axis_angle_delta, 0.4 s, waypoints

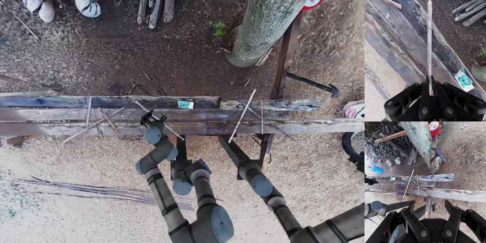R 288 -575 400, 32 38 -87, 12 -93 -36, 88. L 390 384 83, 0 0 -100, 76 -64 0, 10. Camera 618 251 1147, -21 -1 -98, -1 -100 1

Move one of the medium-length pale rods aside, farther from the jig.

right position: 0.0 0.0 0.0; rotation: -0.75 -0.43 0.50 0.1
left position: -0.1 15.0 -1.9; rotation: 0.00 0.00 -1.00 33.9; gripper: 0.0
